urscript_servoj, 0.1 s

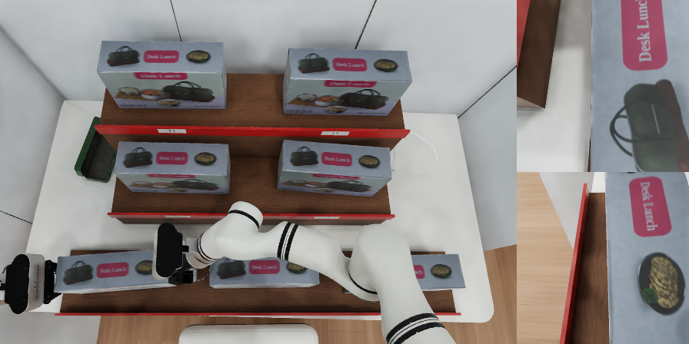R joints 77 123 -134 -53 -102 -57 -211, 244 171 90, -12 45 -88, 99 8 -10, 23. L joints 10 -80 79 86 108 83 283, 221 430 95, 19 -22 -96, -98 -7 -18, 23. Camera 161 13 955, 35 -3 -94, 0 -100 3
servoj([1.3462, 2.1397, -2.3370, -0.9193, -1.7743, -0.9938, -3.6744]) # right
rq_move(157) # right
servoj([0.1805, -1.3890, 1.3843, 1.5045, 1.8880, 1.4544, 4.9410]) # left
rq_move(155) # left

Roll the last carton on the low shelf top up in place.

servoj([1.3578, 2.1374, -2.3635, -0.9269, -1.7216, -0.9344, -3.6785]) # right
rq_move(154) # right
servoj([0.1756, -1.4120, 1.3848, 1.5061, 1.8533, 1.4602, 4.9564]) # left
rq_move(154) # left
